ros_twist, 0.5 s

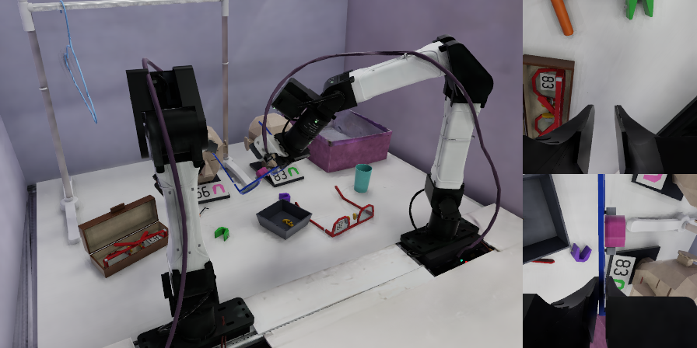R 278 -15 156, 44 37 -82, 81 22 54, 4. L 268 248 120, 1 -30 -95, -83 -53 16, 21. Camera -466 417 610, 78 -39 -49, -45 -89 1

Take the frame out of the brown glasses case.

right_twist: {linear: {x: 0.029, y: 0.073, z: -0.013}, angular: {x: 0.26, y: 0.21, z: -0.09}}
right_gripper: {position: 0.000}
left_twist: {linear: {x: 0.002, y: 0.113, z: -0.028}, angular: {x: 0.22, y: -0.10, z: -0.16}}
left_gripper: {position: 0.020}
